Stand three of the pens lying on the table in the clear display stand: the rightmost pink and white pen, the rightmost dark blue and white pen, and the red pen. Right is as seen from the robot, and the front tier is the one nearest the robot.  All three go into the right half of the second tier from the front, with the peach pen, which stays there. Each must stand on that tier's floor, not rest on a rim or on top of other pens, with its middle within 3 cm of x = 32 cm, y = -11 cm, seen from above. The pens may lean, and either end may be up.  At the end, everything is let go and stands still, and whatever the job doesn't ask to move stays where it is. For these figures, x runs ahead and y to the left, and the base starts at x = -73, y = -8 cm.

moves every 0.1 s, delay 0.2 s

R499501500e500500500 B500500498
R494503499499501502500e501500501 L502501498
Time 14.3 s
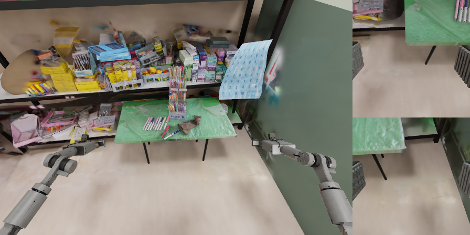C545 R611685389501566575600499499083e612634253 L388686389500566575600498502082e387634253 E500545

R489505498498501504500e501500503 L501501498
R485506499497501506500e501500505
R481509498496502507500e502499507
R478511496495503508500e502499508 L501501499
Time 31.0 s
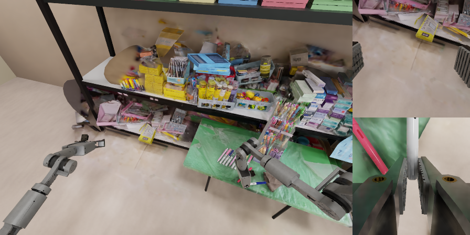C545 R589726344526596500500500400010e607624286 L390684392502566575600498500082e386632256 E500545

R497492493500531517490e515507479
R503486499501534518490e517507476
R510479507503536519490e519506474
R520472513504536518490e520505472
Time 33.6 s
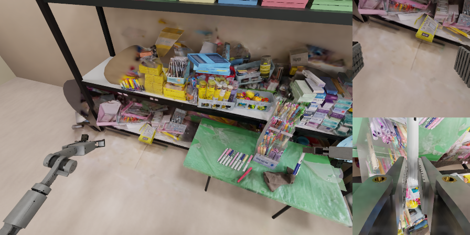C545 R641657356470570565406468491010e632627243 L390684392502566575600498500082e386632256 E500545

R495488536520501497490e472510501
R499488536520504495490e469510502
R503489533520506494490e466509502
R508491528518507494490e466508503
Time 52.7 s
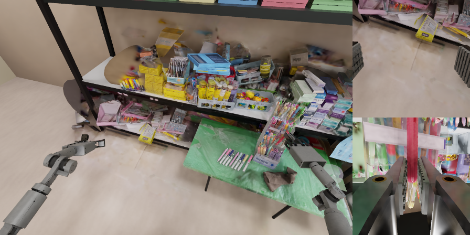C545 R645675388505523597400502504010e604634249 L390684392502566575600498500082e386632256 E500545

R501514499
R501510500
R501509500e504500503
R501510500e505499503
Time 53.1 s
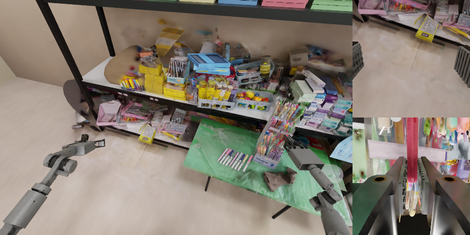C545 R646679388505523597400502505010e604634251 L390684392502566575600498500082e386632256 E500545

R500511500
R501509500
R501508500
R501505500
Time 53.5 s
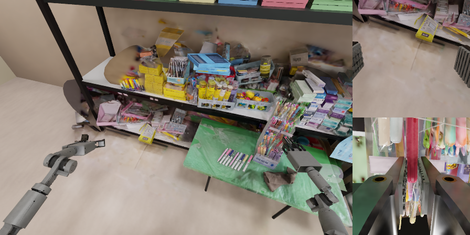C545 R646683388505523597400502505010e604634253 L390684392502566575600498500082e386632256 E500545

R500505500
R500506500
R500505500
R500503500500500500514e505499499
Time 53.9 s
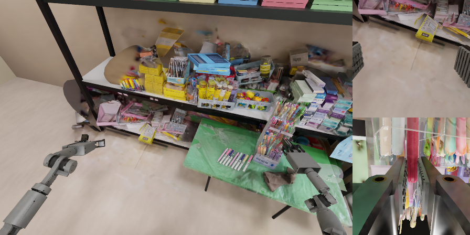C545 R646686388505522597400501504010e604634254 L390684392502566575600498500082e386632256 E500545

R500502500500500500513e506499497
R500501500500500500512
R500501500500500500505
R500495498
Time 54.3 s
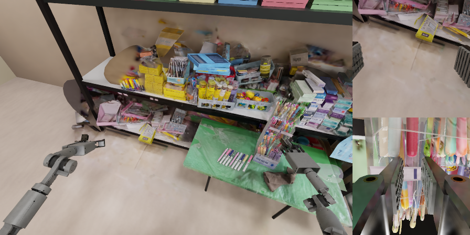C545 R646686388505521598400502504021e605634254 L390684392502566575600498500082e386632256 E500545

R500489496
R500488494
R500492496
R500497498
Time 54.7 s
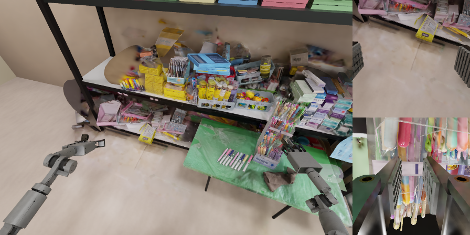C545 R647682387505522597400502505021e606634252 L390684392502566575600498500082e386632256 E500545

Re505499497
Re504499498
hold
hold
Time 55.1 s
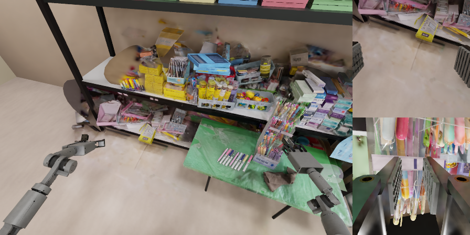C545 R646682386505522597400501504021e607634249 L390684392502566575600498500082e386632256 E500545

hold
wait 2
R497498502500499499500e501500501
R490492508501495495500e505499503
R479484515502489491500e510499507
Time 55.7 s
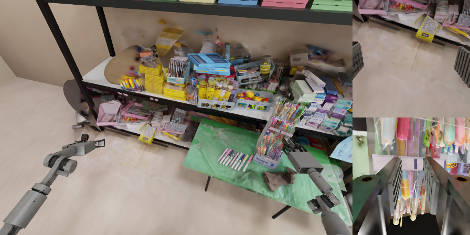C545 R645681387504522597400503503021e608633250 L390684392502566575600498500082e386632256 E500545

R469478520502484487500e513498510
R461475522502480483500e517497513
R456477520502477481500e520495515
R453482515501476478500e522494516
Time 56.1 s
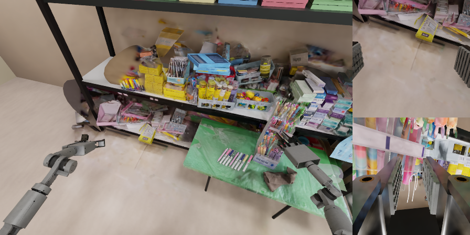C545 R633674394486521597404522481021e613633253 L390684392502566575600498500082e386632256 E500545

R454488509500475476500e523493516
R458496503498474475500e524491519
R466505497497474473500e524490520
R477510492497476473500e524489519
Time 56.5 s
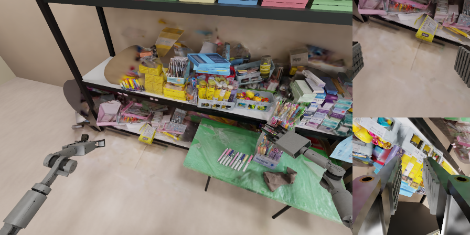C545 R612669398459533585432551447021e622630260 L390684392502566575600498499082e386632256 E500545

R489515489495479474500e522488518
R500517488494481475500e521488517
R510516489495484476500e519488515
R516514490495488479500e516489512
